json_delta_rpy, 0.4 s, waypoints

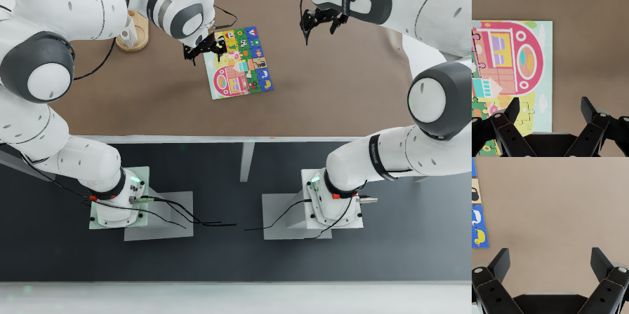R 451 -320 179, 1 -1 -100, 19 -98 1, 87. L 418 68 78, 0 0 -100, -20 98 0, 87. Camera -250 -27 913, 33 -1 -94, 0 -100 1

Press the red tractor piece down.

{"right": {"position": {"x": 0.0, "y": 0.1, "z": -0.2}}, "left": {"position": {"x": 1.6, "y": -1.4, "z": 2.0}, "rotation": {"roll": 0.0, "pitch": 0.1, "yaw": 0.0}}}
